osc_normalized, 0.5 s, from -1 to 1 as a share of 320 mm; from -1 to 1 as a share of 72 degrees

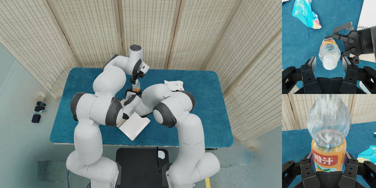R 611 63 77, 89 -20 -42, -22 -97 0, 57. L 618 59 209, -1 0 -100, -87 49 1, 55. Camera -86 15 1228, 50 1 -87, 3 -100 1

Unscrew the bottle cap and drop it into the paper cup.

[0.001, 0.000, 0.000, 0.000, 0.000, 0.000, 0.61, 0.000, -0.001, 0.000, 0.000, 0.002, 0.000, 0.65]
